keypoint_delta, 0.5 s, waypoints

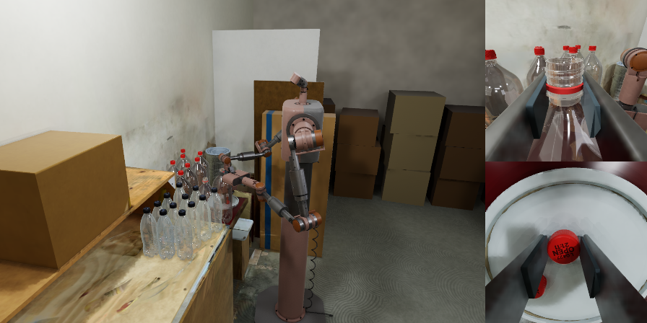R -103 996 1949, 0 100 -2, -83 -1 -55, 29. L -120 698 1725, -73 0 68, 68 0 73, 25. Camera 1026, 0 34 94, 100 0 0

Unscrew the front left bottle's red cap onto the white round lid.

R501504499476500485525500518 L501503500496500497502500503
